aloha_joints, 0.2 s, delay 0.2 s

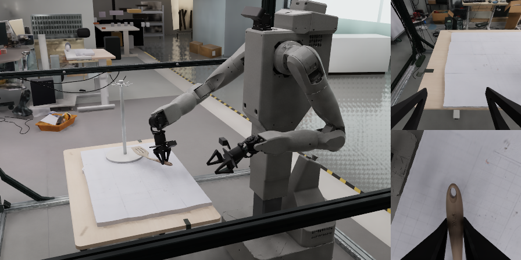R joints -40 -32 58 82 19 -14 76, 577 -62 63, -8 33 -94, 93 37 5, 23. L joints -32 4 2 -126 4 27 0, 437 243 146, 92 0 -39, 0 -100 -1, 89. Camera 1050 1701 899, -32 -88 -34, -94 34 0
[-0.555, 0.066, 0.038, -2.200, 0.065, 0.476, -0.003, 0.99, -0.698, -0.554, 1.011, 1.425, 0.335, -0.243, 1.320, 0.26]

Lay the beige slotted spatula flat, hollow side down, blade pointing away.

[-0.479, 0.147, -0.028, -2.184, 0.060, 0.467, 0.057, 0.99, -0.526, -0.702, 0.762, 1.609, 0.086, -0.243, 1.157, 0.00]
